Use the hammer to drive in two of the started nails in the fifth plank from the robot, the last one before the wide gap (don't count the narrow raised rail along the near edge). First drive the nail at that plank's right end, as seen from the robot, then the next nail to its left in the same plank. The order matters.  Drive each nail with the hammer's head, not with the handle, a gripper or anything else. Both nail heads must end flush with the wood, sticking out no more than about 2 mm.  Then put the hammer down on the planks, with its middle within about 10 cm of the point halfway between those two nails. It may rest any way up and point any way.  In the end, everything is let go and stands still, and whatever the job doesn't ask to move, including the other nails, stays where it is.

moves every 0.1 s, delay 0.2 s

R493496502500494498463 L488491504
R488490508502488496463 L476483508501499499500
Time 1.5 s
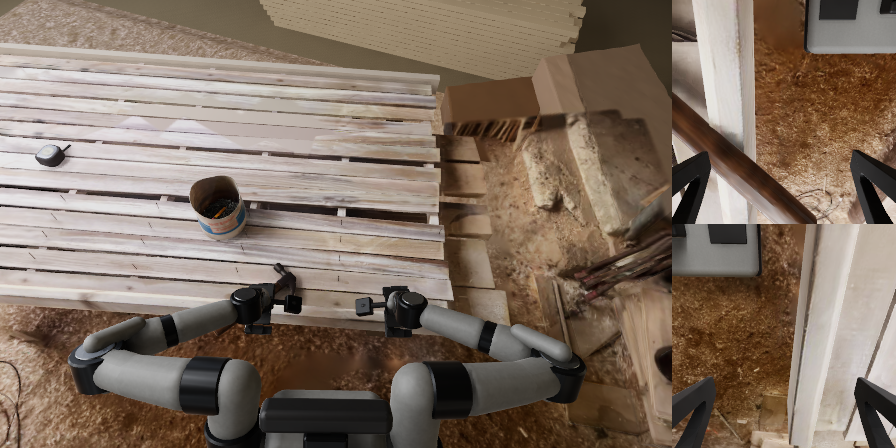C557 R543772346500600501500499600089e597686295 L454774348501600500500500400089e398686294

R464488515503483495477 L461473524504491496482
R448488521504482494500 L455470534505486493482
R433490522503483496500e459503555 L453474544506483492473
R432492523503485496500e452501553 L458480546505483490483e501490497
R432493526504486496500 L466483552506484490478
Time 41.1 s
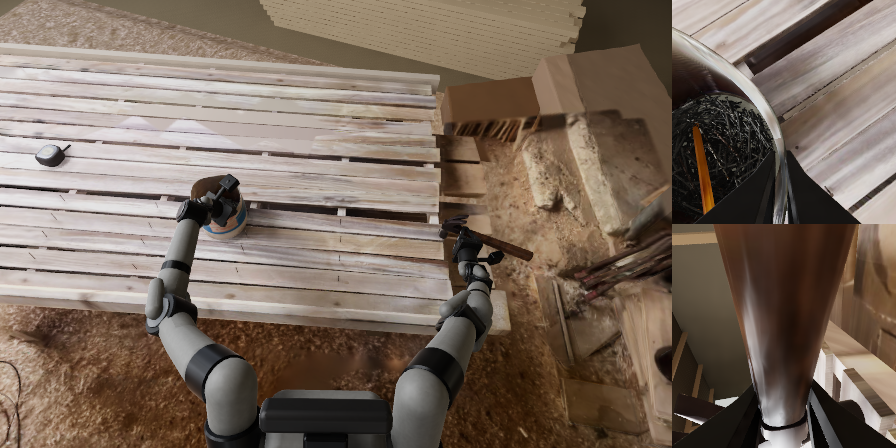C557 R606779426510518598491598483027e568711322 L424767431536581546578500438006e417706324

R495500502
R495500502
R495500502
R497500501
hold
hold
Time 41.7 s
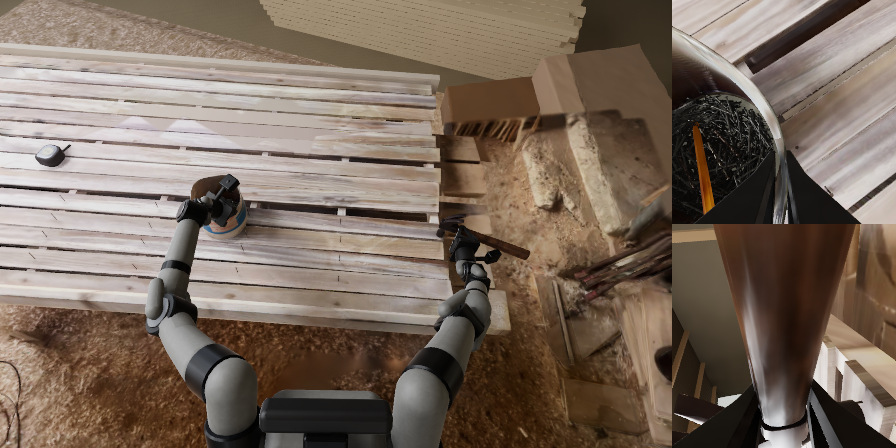C557 R605780426510518598491598483027e568709322 L424767431536581546578500438006e417706324

hold
R500489496501503498490
R500479492501506495490
R503470501502509494490
R509469511502512496490
R513481518502513497490
R504499523500511499490
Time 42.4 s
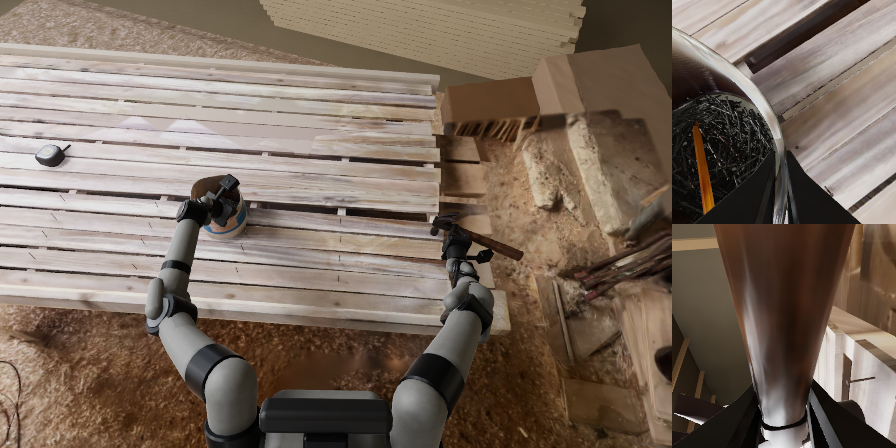C557 R602772427520517597491598485027e567702323 L424767431536581546578500438006e417706324

R499521513498506499490
R498535500497501499490
R504534491496500499490
R510523490497501498490
R509507492
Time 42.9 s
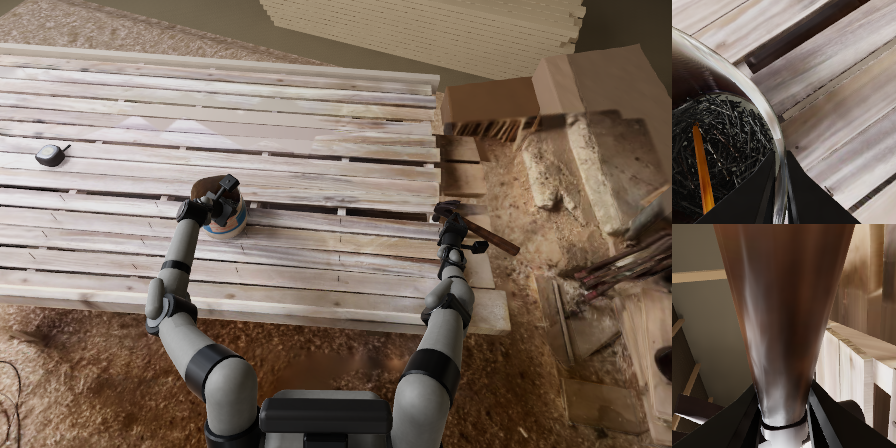C557 R601778434529516594489598486027e561709326 L424767431536581546578500438006e417706324

R507499492
R506496492
R512497491500501497490
R518494492500502496490
R516495495500502496490
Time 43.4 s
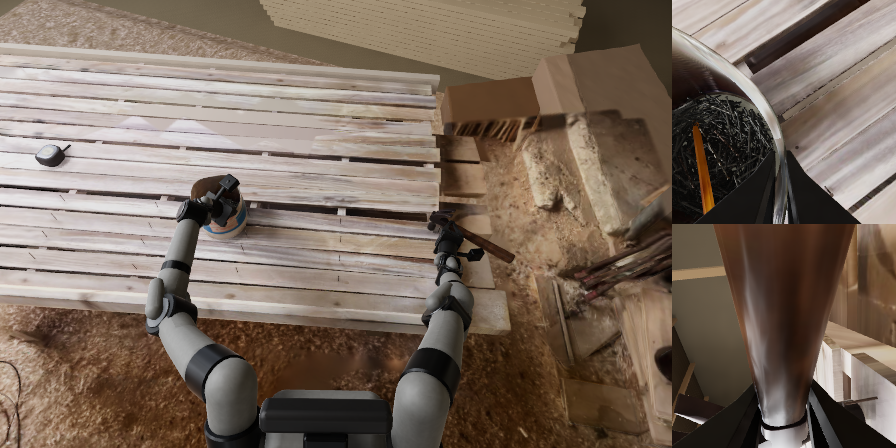C557 R599781431527517595488598485027e561710325 L424767431536581546578500438006e417706324

R510497500500499497490
R506498504500497497490
R503500501499494498490
R499504497498492499490
R499506493498490498490
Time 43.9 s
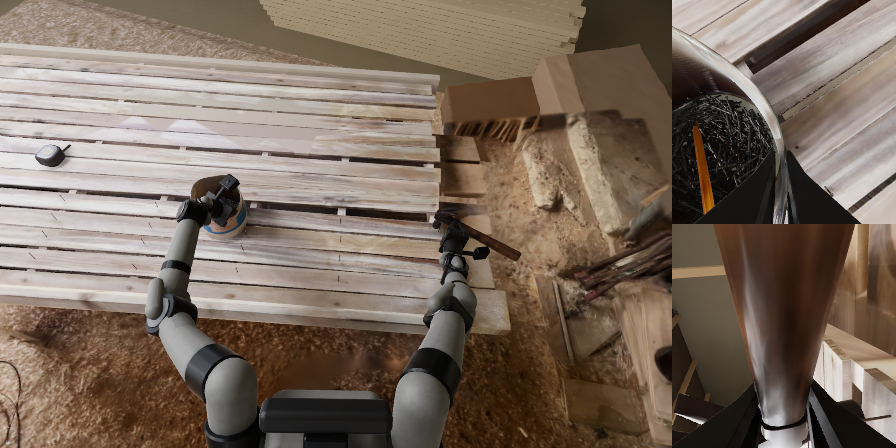C557 R602778432525515596491599487027e562710325 L424767431536581546578500438006e417706324

R503504492498491497490
R513502491499495497490
R518500492500498497490
R519500493499499497490
R516502494
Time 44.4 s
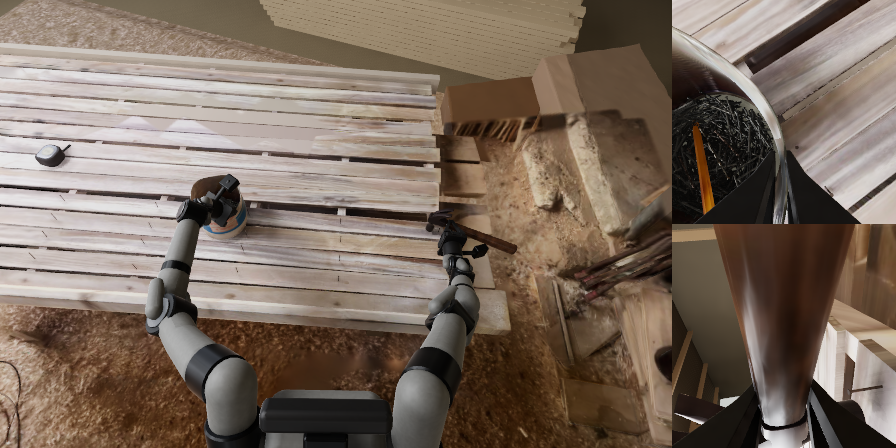C557 R598779431511516598492599485027e563712324 L424767431536581546578500438006e417706324

R512503495
R509504495
R507504496
R507503496
R507503496
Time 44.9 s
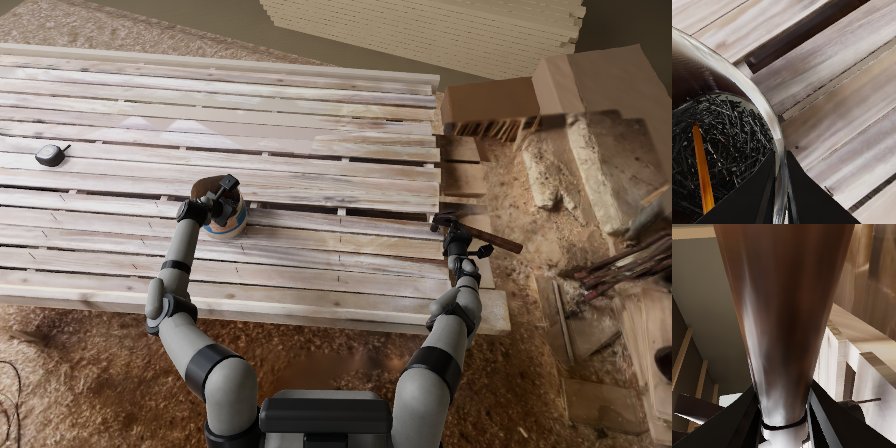C557 R600779431510516598493599485027e564713323 L424767431536581546578500438006e417706324

R507502497
R506501497
R504501498
R503500498
R503499499
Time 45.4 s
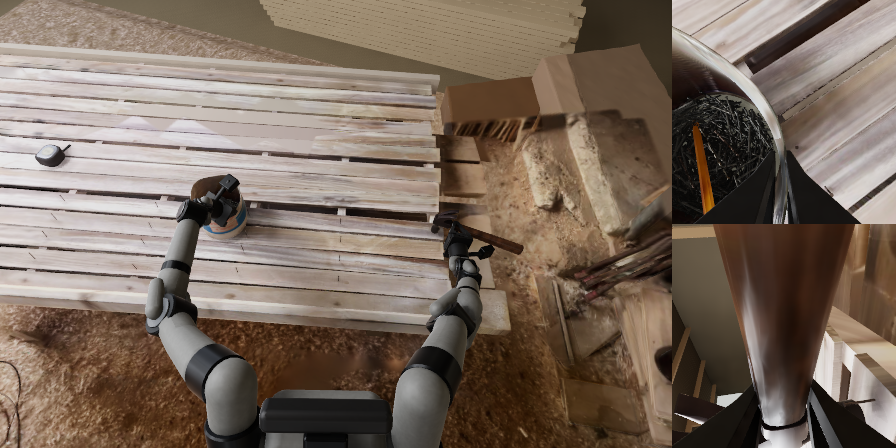C557 R601780430510517598493598484027e564713323 L424767431536581546578500438006e417706324

R503499500
R503498500
R503498500
R503498500
R503498500
R502498500
R502498500
R502498500
R502498500
